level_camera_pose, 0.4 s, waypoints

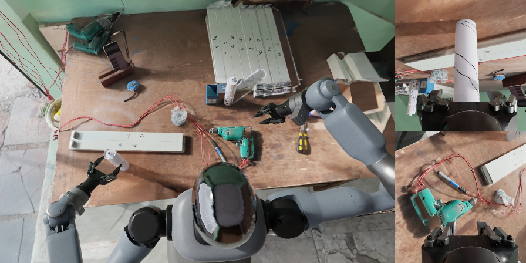R 248 943 432, -51 85 11, -74 -50 46, 39. L -379 1041 284, 41 42 81, -89 0 45, 84. Camera 1201, -1 93 37, 100 1 0
R562736358449585511426450546039 L405760321541542581411500545084

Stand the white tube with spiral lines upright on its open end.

R562736358449585511426450546040 L400750310540542581410500544085
